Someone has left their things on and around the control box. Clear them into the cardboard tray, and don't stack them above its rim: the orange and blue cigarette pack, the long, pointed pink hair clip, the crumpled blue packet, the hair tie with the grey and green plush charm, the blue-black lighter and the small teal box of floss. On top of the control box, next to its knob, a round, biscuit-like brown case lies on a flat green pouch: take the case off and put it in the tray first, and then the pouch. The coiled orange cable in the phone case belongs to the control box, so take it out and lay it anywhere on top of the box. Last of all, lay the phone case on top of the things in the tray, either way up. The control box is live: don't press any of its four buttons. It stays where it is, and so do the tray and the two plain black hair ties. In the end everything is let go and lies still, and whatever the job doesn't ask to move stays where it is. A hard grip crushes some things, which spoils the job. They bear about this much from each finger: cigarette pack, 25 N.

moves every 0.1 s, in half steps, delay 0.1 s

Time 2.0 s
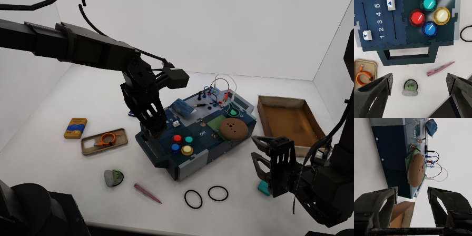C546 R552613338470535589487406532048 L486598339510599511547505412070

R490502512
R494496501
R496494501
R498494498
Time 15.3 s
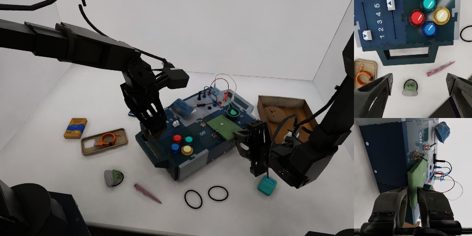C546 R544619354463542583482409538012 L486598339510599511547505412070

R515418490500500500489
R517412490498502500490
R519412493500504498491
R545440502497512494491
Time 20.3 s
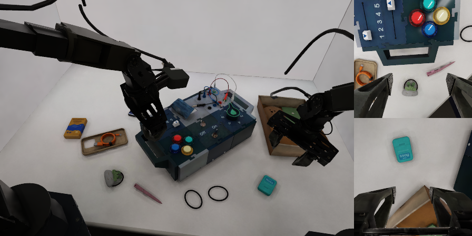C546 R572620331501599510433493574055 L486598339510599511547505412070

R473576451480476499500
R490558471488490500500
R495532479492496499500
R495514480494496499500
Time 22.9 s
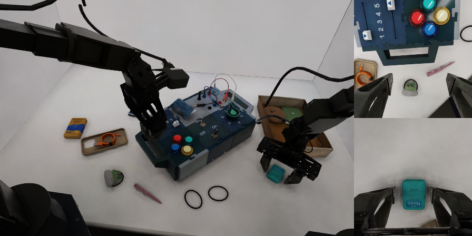C546 R574642330500600498423502564055 L486598339510599511547505412070

R506498513
R506496513
R506496513
R505498509
R501498508
hold
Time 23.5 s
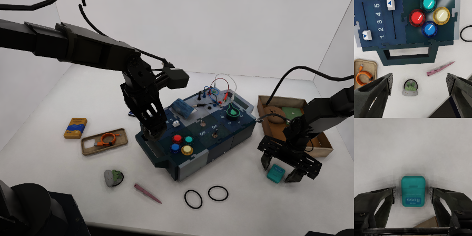C546 R575642331500600499424501565055 L486598339510599511547505412070

hold
hold
R500500500500500500460
R500498500500500500460
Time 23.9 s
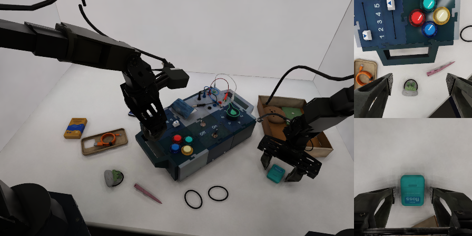C546 R575642331500600500424501565048 L486598339510599511547505412070

R500498500500500500460
R500500500500500500466
R500500500500500500466
R500500500500500500466
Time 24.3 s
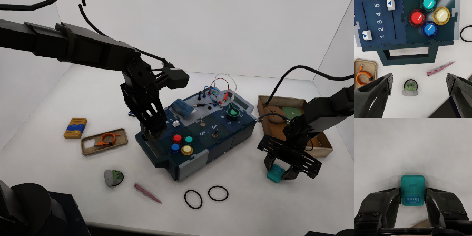C546 R575642331500600500424501565034 L486598339510599511547505412070

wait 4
R500470500
R500440500
R502398514
R506372525502498500490
R514386553502496500490
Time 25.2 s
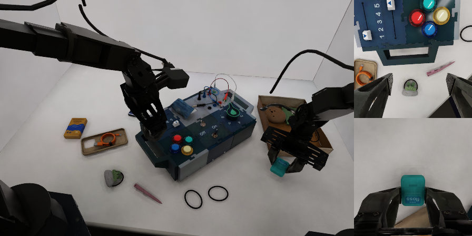C546 R575630332500600499424501564034 L486598339510599511547505412070

R520412570500494500490
R529456603500494500490
R534488628500492500490
R540506642500492500490
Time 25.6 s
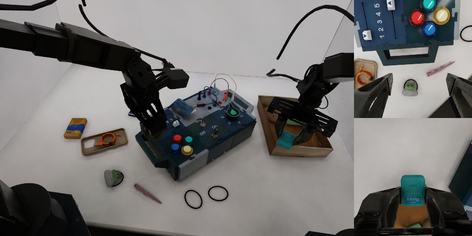C546 R579617346500600499421501561034 L486598339510599511547505412070

R541510646502492500490
R541512644502492500490
R539510644502492500490
R535512632500492500490
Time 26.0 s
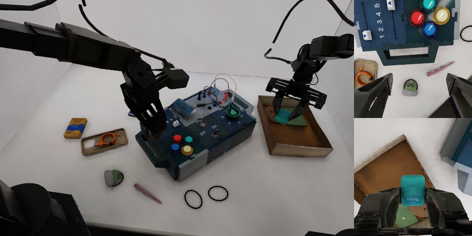C546 R586619371501600499417501556034 L486598339510599511547505412070

R534512622502494500490
R522532584
R513550551
R506548525
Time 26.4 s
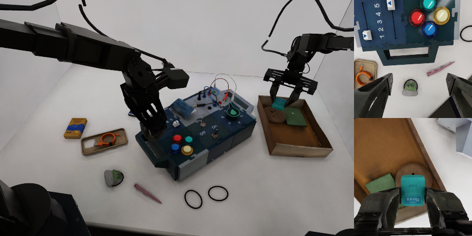C546 R591626389501600498415502553034 L486598339510599511547505412070

R503538518
R504524514
R504514512
R504502512504498499514
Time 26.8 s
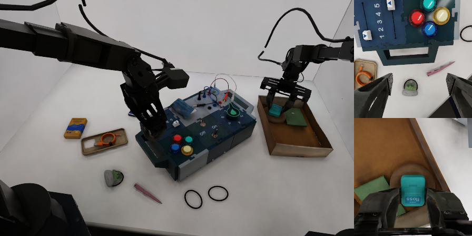C546 R591634390500600497415502553034 L486598339510599511547505412070

R503494510504498499511
R503492510504500499508
R499490508
R499490508
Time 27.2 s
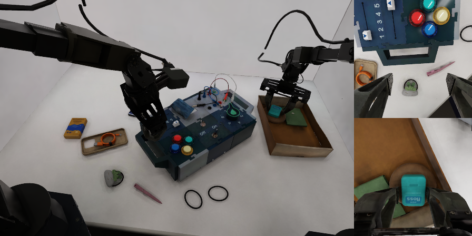C546 R591635391501600498415502553044 L486598339510599511547505412070

R499490508
R499490508
R499490506
R501492504
R501492504
R501492506
R501492504
R501494504
R501494504
R501494504
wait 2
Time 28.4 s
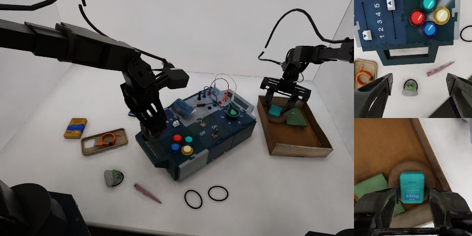C546 R592634391501600499415501553044 L486598339510599511547505412070

hold
hold
R502474498 L482510513498484500460
R500446498 L465522523496468501460
R503412495 L434540544490444501469
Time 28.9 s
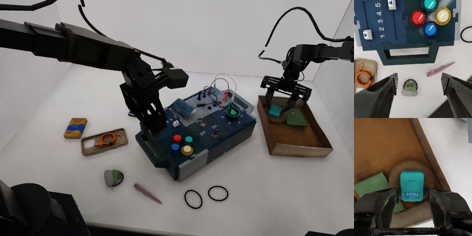C546 R592632392501600499415501553044 L485599340510599511550504414047

R507392493500498500500 L413554557488430504488
R531406463504488499500 L402560564486420504500
R556426439508480497500 L402560562486418502500
R577450416508478497500 L402560560486418502500
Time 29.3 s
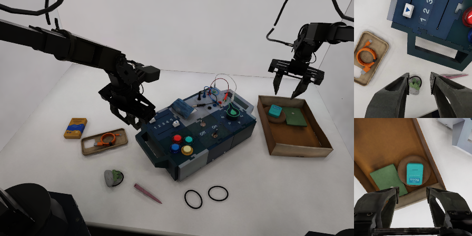C546 R594614389501600502412500548044 L471608350504600507582501442025

R582464408506476497500 L402560562488418502500
R569476417504478497500 L414560561490426501500
R552484428502482498500 L425562555490434501500
R528498454498490500500 L452568535494458501500
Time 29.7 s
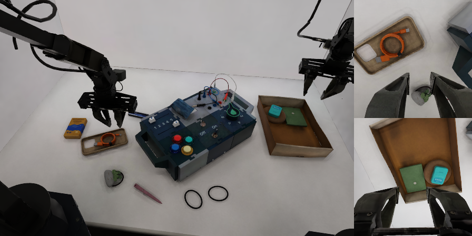C546 R608605376504600509406500535044 L455619360501600500599499487025

R507510475 L475568520498480500500
R496518486 L491544509500492500500
R494518489 L497518507
R496518488 L497504505
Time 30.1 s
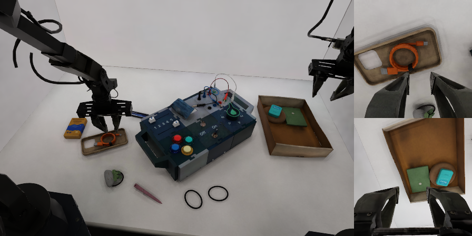C546 R611603373504599510405500532044 L450629363500600498600500500025

R496520488 L497498505
R497516492 L497498505
R497512494 L496498503
R497510496 L497498505
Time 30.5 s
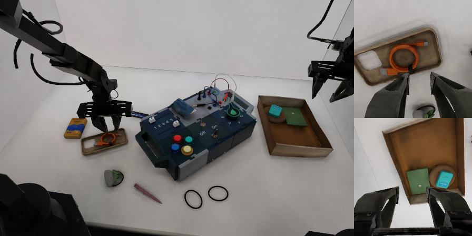C546 R610604372503600509405500532044 L450629363500600498600500500025

R497510496 L499498504
R500510498
R500506500
hold
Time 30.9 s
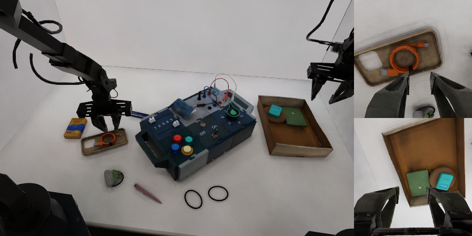C546 R610605371503600508405500532044 L450629363500600498600500501025

hold
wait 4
L501522504
L497546508502498498500
L497556507
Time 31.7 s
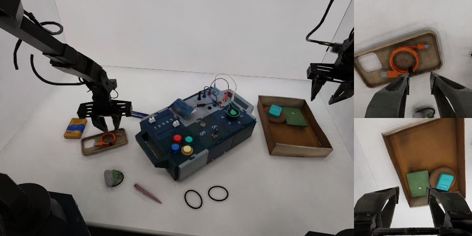C546 R610605371503600508405500532044 L450631364500600498600500502025

L499552504
L500540500
L502530498
L500518498
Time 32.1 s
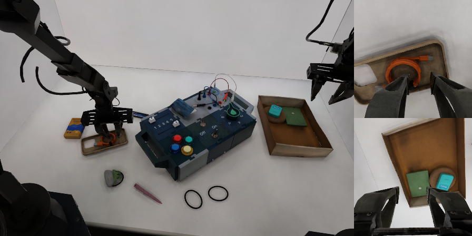C546 R610605371503600508405500532044 L450639365501600499600499503025

L500510500
L502506498
L500504498
L499502496
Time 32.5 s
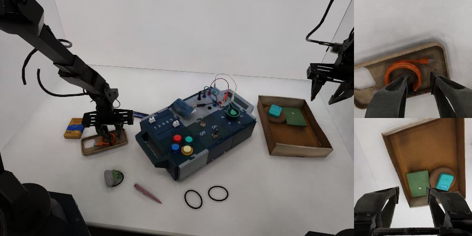C546 R610605371503600508405500532044 L450640365501600499600499503025

hold
hold
L500502498500500500474
L500502498500500500474
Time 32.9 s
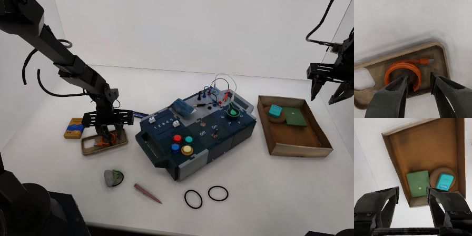C546 R610605371503600508405500532044 L450640365501600499600499503019

L500500498500500500488
hold
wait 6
L500472498
L500442500
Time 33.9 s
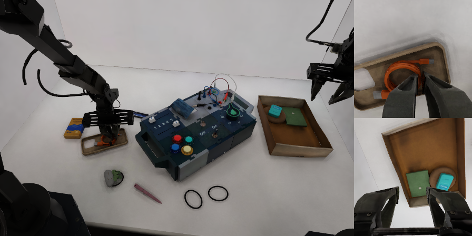C546 R610605371503600508405500532044 L450640365501600499600499503004

L508406503500502500497
L519382507502506500497
L560386512502522500497
L597396516502536500497
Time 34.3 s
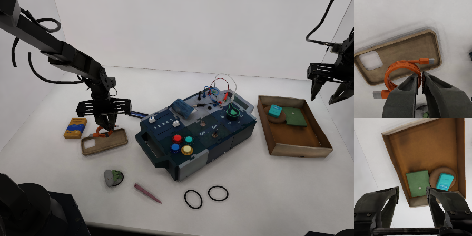C546 R610605371503600508405500532044 L451626364501600497600499501004

L626408516504546499497
L634414517504550499497
L639428514504552497497
L645440514504554497497
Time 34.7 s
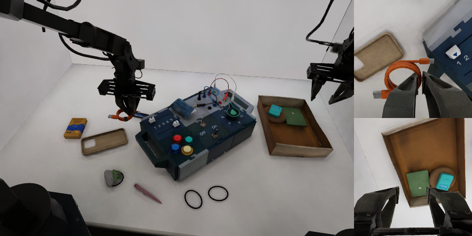C546 R610605371503600508405500532044 L471611366501600497597499474004

L648456505502554498497
L652462501504554499497
L653474494504554499497
L654482492502556498497
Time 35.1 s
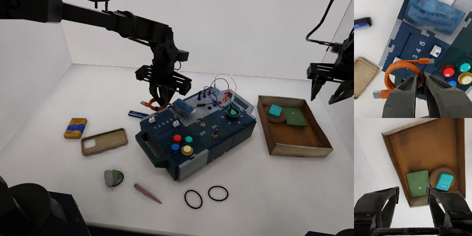C546 R610605371503600508405500532044 L496605366500600497583498444004

L656490486502556498497
L653496482502556498497
L648512477504552497497
L642524474504550497497
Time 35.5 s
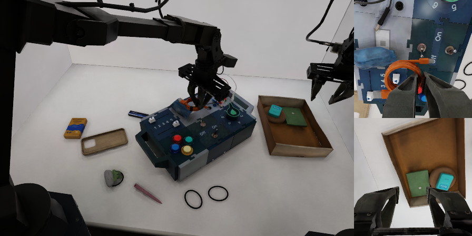C546 R610605371503600508405500532044 L522605363499600497559498419004

L600540482504534497497
L561552489504520497497
L531546502503508495497
L517534508503504495497
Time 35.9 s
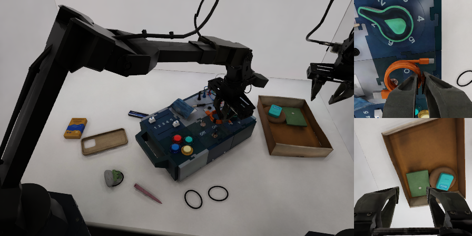C546 R610605371503600508405500532044 L537615359498600497542498409003

L515518504503502495497
L508512503
L508502503502502498518
L506496501502502498518
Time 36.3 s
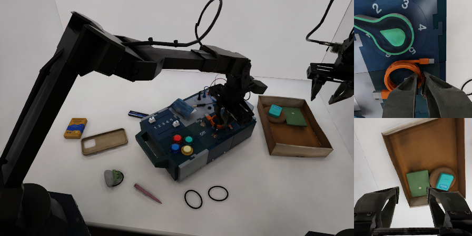C546 R610605371503600508405500532044 L538621360499600497542498409005

L506492501502500498512
L508490501
L506490501
L507488503
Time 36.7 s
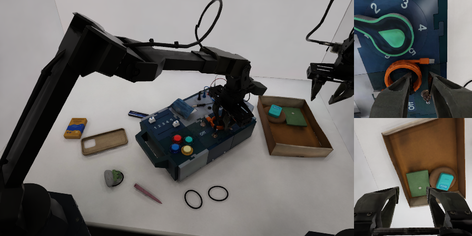C546 R610605371503600508405500532044 L538621360499600497541498409020

L508490501
L507490503
L506490501
L506490501
L502494502
L502496500
L502494500
L502496500
L502496500
L502496500
L502496500
L500496502
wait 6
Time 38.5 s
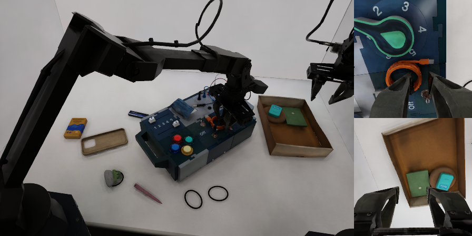C546 R610605371503600508405500532044 L538620360500600498541498409020

L498470498
L498440500
L481422511500482500500
L462422518500464500500
L436444531500440500522
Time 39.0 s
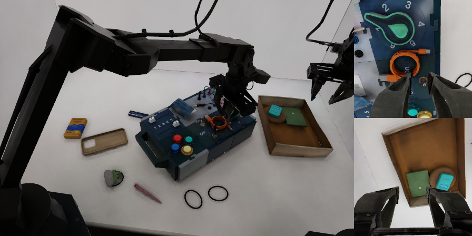C546 R610605371503600508405500532044 L537610360500600498547498412020

L409470545498422502522
L394496549496412503512
L394508547496412503500
L397514545498412502500
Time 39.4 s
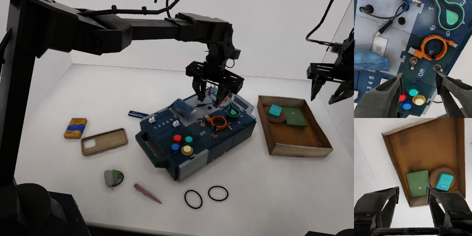C546 R610605371503600508405500532044 L524603368502600499583498444041

L399518543496412503500
L399520541496414503500
L395520543496414503500
L395522543496412503500
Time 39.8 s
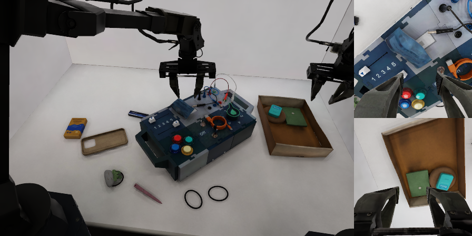C546 R610605372503600508405500532044 L508603376502600500600498497041

L395522541496412503500
L397532541496412503500
L396546539494412503500
L396564539494412503500
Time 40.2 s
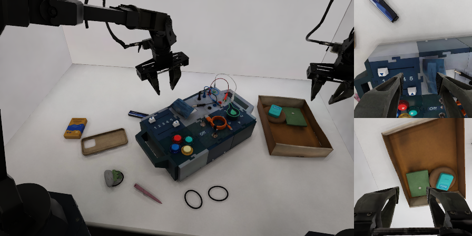C546 R610605372503600508405500532044 L491605384503600501585497552041

L394578537494412503500
L400596532492418503500
L405604528492424503500
L433610512490452503500
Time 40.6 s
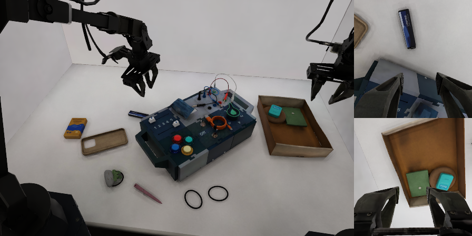C546 R610605372503600508405500532044 L475614393503600503546496589041

L459610498490476503500
L480582489490492503500
L488554484492496503500
L489536481492498503500
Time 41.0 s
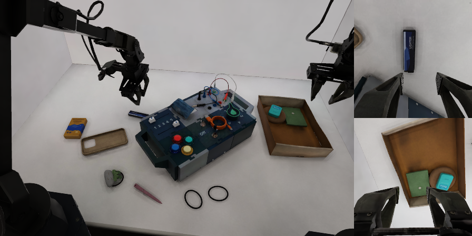C546 R610605372503600508405500532044 L470626396503600503531496595041

L489532481490500503500
L489530479490500503500
L489530481492500503500
L490522485494500503500
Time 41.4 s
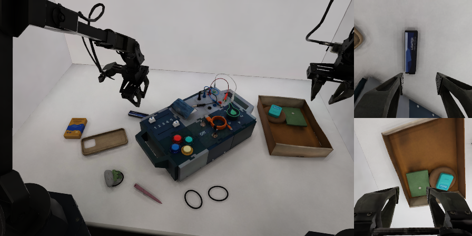C546 R610605372503600508405500532044 L470627395502600502530498595041

L495514491
L495508497
L496502499
hold
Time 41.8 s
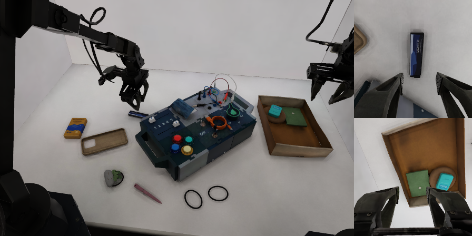C546 R610605372503600508405500532044 L469630393501600500530500595041

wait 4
L496524499
L490550499500502502500
L490556501
L494552499
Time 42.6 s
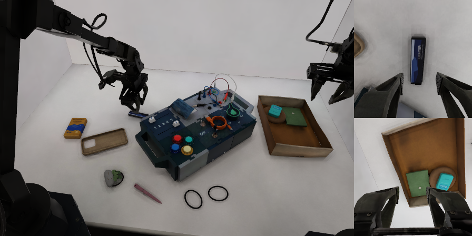C546 R610605372503600508405500532044 L468635393501600500530500595041

L500540500
L500530500
L502516500
L500506502
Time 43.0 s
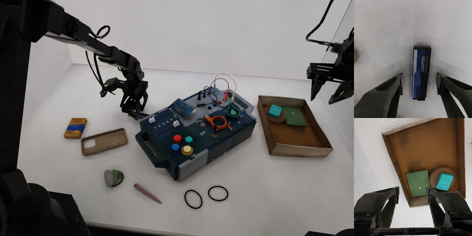C546 R610605372503600508405500532044 L467642393500600499530501595041

hold
hold
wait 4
L500500502500500500460
L502500500500500500460
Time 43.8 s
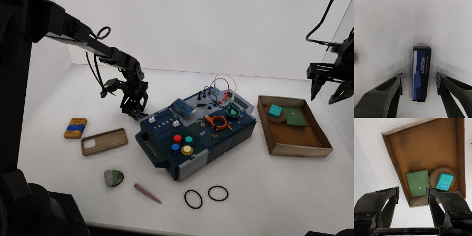C546 R610605372503600508405500532044 L467642393500600499530500595034

L500500502500500500473
L500498502500500500480
L500498502500500500480
L500498502500500500480
L502498502
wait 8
L500468500
L500438500
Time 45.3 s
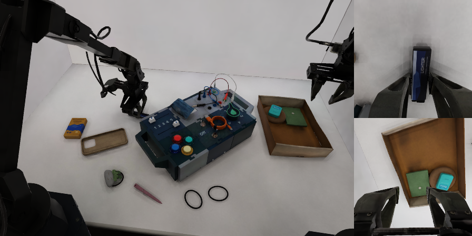C546 R610605372503600508405500532044 L467642393500600499530501595021

L516392496502506500490
L531362492504514499490
L554350482504522497490
L571352474504530497490
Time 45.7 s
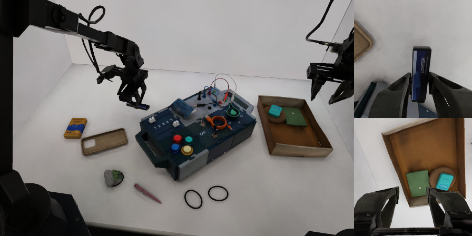C546 R610605372503600508405500532044 L469625392500600498535502594021

L589374461502538498490
L600394453502542498490
L619436441502552498490
L632468431502558498490
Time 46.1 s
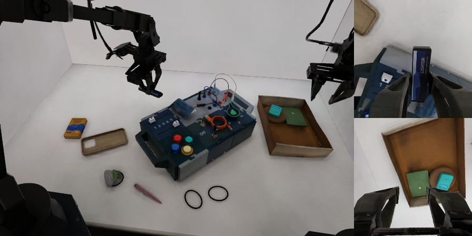C546 R610605372503600508405500532044 L484606385500600498556502583021

L637490424502562498490
L636496420502564498490
L631506415500562500490
L629510413500562500490
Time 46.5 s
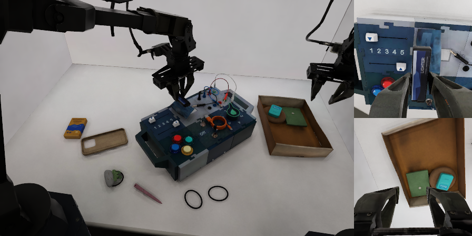C546 R610605372503600508405500532044 L507604372500600499583500555021

L626516409500562500490
L622520408500562500490
L618530406500560500490
L616536405500560500490
